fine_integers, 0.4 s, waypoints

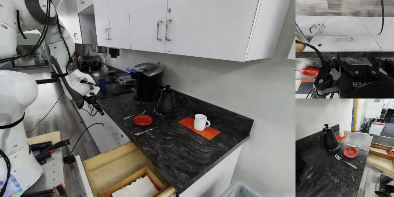R 404 404 233, 42 1 -91, -4 100 0, 88. Camera 176 -563 725, 51 78 -37, 84 -54 2
40413,40438,23341,-505,27104,101,8800

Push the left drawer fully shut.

done
